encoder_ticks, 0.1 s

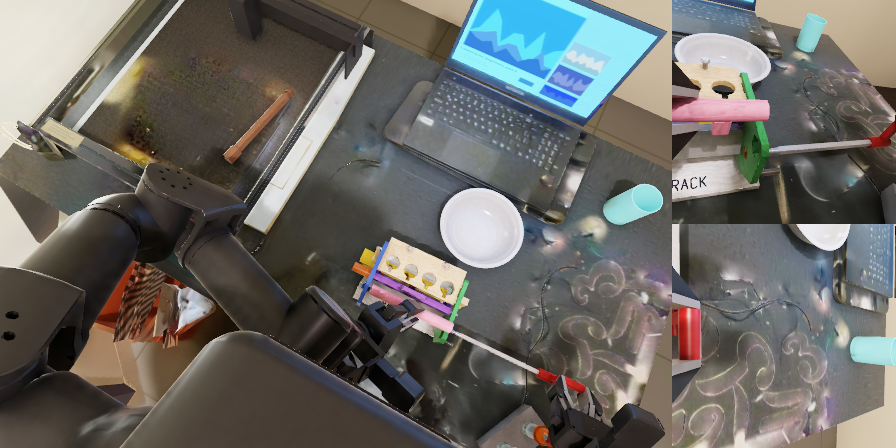R joints -46 -90 115 -118 -75 -21 -29, 299 -389 109, 71 4 -71, 6 -100 0, 39. L joints -43 24 -100 -130 26 76 39, 276 -77 139, 64 -47 -61, -70 -4 -71, 19. Camera 166 16 899, 24 13 -96, 49 -87 0
1530,1024,3351,700,1192,1804,1723,39,1562,2319,908,573,2347,2912,2490,19

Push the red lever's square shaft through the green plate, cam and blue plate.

1530,1024,3351,700,1192,1804,1723,0,1562,2327,899,579,2339,2892,2492,0
